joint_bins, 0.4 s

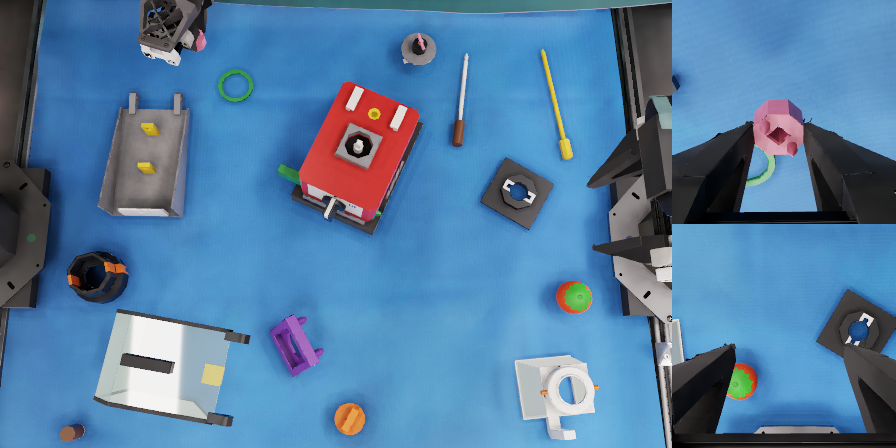R joints 7 -52 48 -3 64 6, -10 -266 225, 0 49 -87, 100 0 0, 59. L joints 43 15 18 -4 55 -116, 275 192 59, -1 0 -100, 96 -29 -1, 25. Camera -153 3 790, 22 -1 -97, 1 -100 1

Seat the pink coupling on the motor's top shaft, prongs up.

128 128 128 128 128 128 223 110 138 104 128 143 138 0
